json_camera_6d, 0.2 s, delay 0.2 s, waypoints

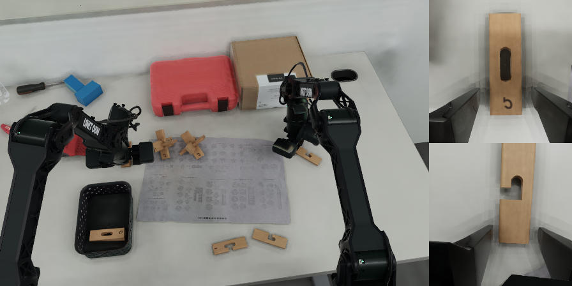R 255 14 1123, 17 66 73, -60 66 -45, 43. L -270 54 1094, -4 26 97, 99 -9 7, 46. Camera 949, 0 -56 -83
{"right": {"position": [0.255, 0.014, 1.123], "rotation": [0.781, 0.364, -0.508, -0.602, 0.657, -0.454], "gripper": 0.043}, "left": {"position": [-0.270, 0.054, 1.094], "rotation": [-0.109, -0.962, 0.250, 0.993, -0.095, 0.067], "gripper": 0.046}}

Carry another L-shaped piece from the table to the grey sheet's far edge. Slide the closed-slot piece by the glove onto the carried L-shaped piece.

{"right": {"position": [0.255, 0.016, 1.125], "rotation": [0.783, 0.366, -0.503, -0.600, 0.660, -0.453], "gripper": 0.000}, "left": {"position": [-0.270, 0.054, 1.097], "rotation": [-0.110, -0.962, 0.250, 0.993, -0.096, 0.069], "gripper": 0.001}}
